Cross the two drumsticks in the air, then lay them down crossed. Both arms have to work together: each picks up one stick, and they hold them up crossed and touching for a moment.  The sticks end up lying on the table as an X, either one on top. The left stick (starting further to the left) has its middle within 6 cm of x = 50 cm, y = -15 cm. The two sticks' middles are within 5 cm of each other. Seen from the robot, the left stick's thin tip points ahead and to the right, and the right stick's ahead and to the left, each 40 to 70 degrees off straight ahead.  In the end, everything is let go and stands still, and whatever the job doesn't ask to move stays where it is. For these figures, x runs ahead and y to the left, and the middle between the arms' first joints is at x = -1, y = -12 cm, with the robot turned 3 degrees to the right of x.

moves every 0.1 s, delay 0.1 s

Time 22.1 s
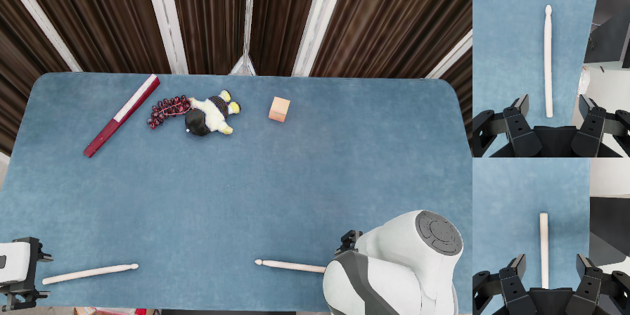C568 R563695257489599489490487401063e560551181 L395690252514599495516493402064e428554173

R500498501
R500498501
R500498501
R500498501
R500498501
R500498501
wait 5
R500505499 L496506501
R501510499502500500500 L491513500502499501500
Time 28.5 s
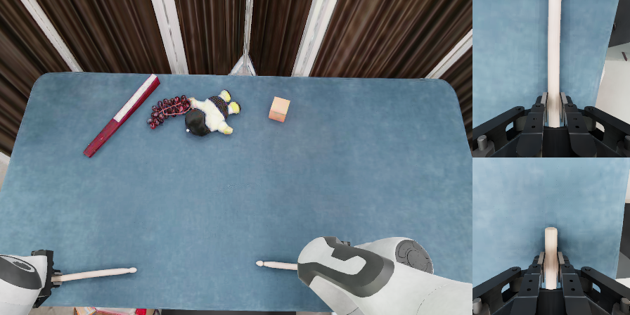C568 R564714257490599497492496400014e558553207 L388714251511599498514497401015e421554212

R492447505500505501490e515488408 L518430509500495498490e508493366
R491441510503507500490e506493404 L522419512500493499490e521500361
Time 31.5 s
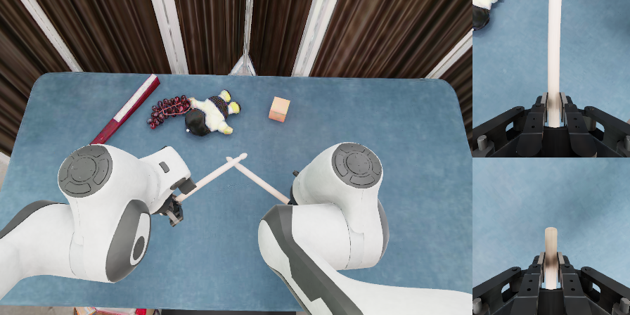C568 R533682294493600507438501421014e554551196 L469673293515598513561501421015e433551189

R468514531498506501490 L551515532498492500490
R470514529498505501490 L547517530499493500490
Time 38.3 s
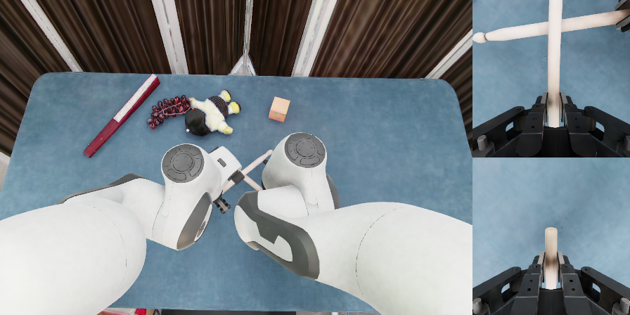C568 R523707303493600503434497425014e550561226 L488706302510599509566500425014e447560229

R499522507502501498490 L503523510
R498517507502501498490 L503519510
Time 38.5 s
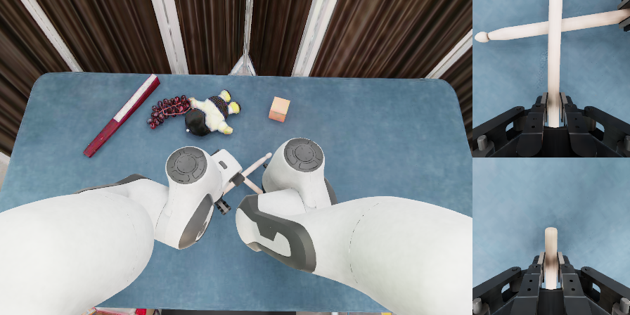C568 R524710303493600502434497425014e550562229 L488708302510599508566500425014e448561231

R497514507503502498490 L503515509
R496512507503502499490 L502513508
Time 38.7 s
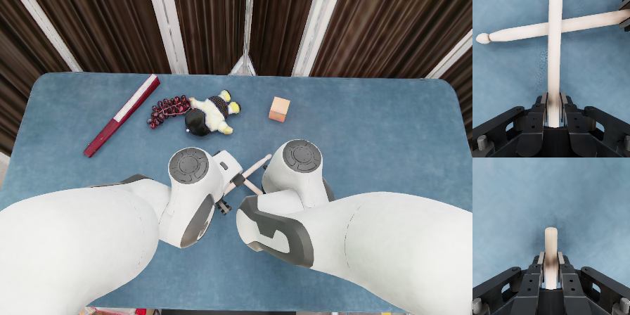C568 R524712303494600502435497424014e550563231 L488711303510599508566499425014e448563234

R496509506503502499490 L502510508500499501490
R497509506503502499490 L501510508
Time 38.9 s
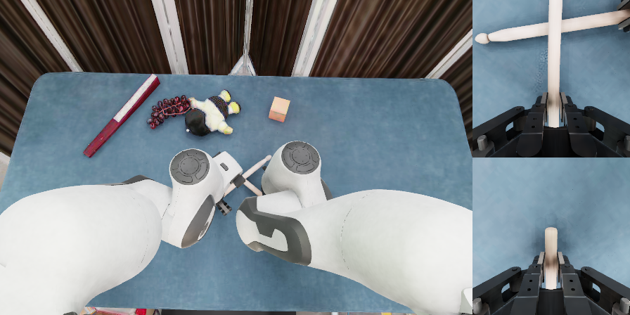C568 R524714303493600502434497425014e550565232 L488712302510599508566499425014e449564235

R497508506503502499490 L501510509499499502490
R497509506503502499490 L501511509
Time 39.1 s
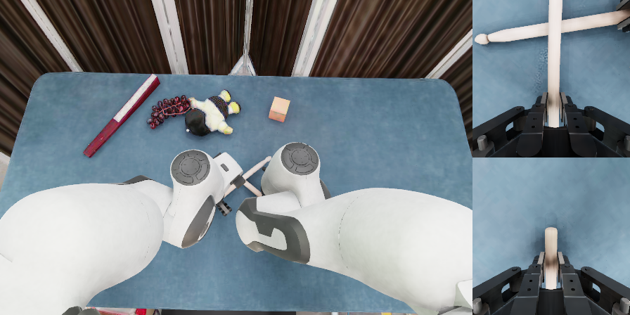C568 R524715303493600502434497425014e549565233 L488713302509599508566499425014e449564236

R497507506503502498490 L502509508
R497504506503502498490 L502506508
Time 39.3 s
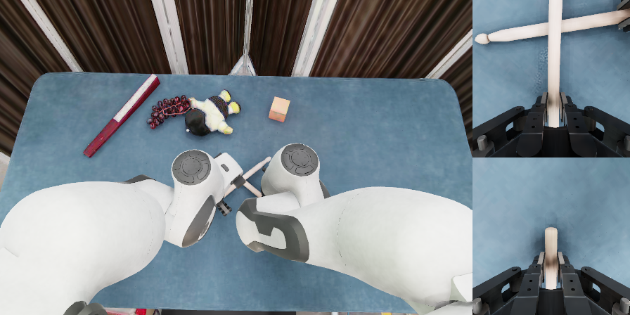C568 R524716304493600502434498425014e549566234 L488715303509599507566499425014e450565237

R497503505502502498490 L502504508
R497502505502502499490 L501503507
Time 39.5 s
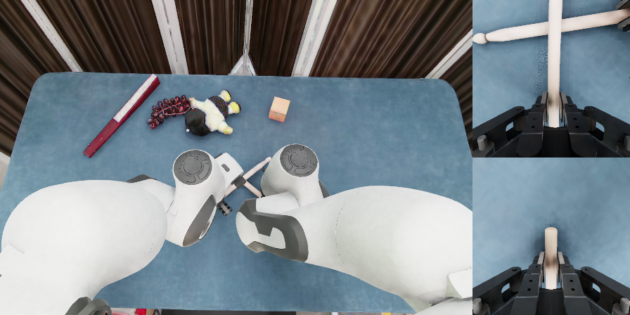C568 R524716304494600503434498425014e549566234 L488715303509599507566499425014e450565237

R497501505502502499490 L501503507
R497501504502502499490 L500503507
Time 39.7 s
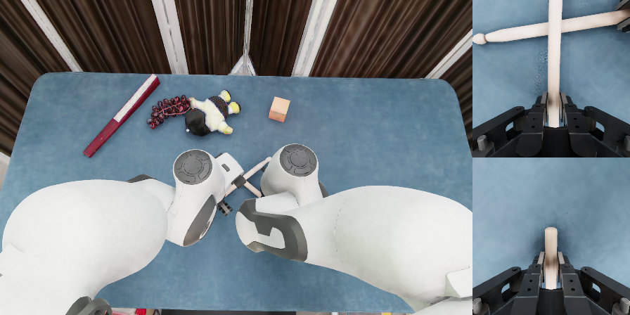C568 R523716304494600503434498425014e549566234 L488715303509599507566500425014e450565237

R498501504 L500503506
R498501503 L500502504
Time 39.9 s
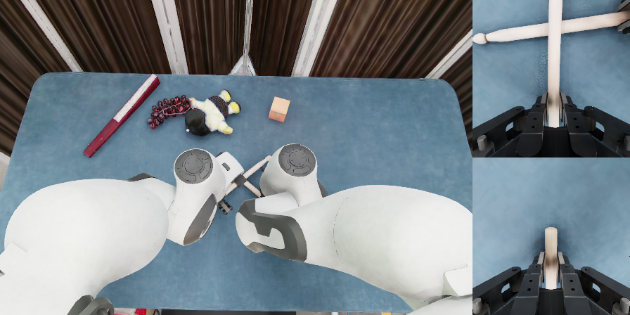C568 R523717304494600504434499425014e548566235 L488715304509599508566500425014e451565237

R499500502 L500502501
hold
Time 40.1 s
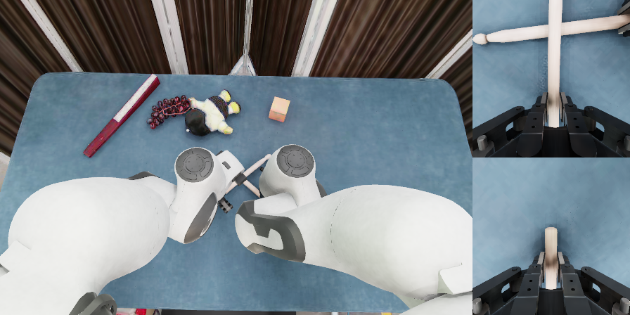C568 R523717305495600504433500426014e548566235 L489715305508599508567500425014e451566238

L500501498
L500501498
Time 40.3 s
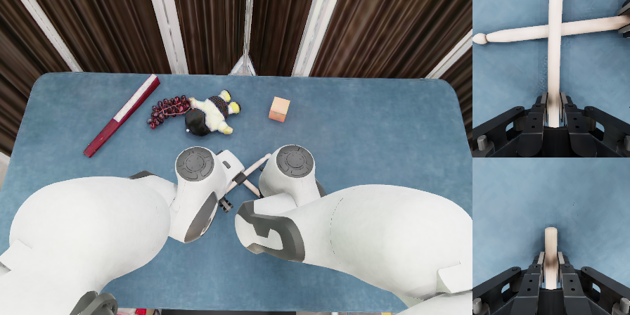C568 R523717305495600504433500426014e548567235 L489715305508599508567500426014e451566238

L500501498
L500501498
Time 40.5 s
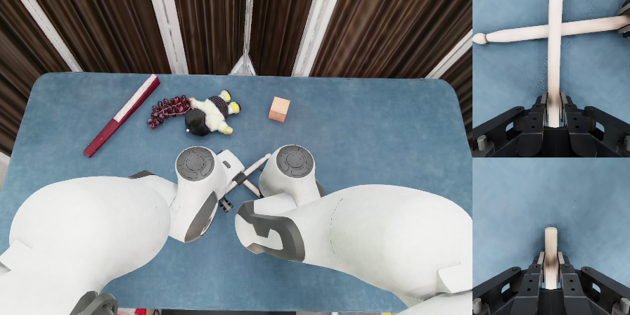C568 R523717305495600504433500426014e548567235 L489715305508599507567500426014e451566238

L499501498
L499501498
L499501498
L499501498
R500498500500500500532 L499501498500500500532
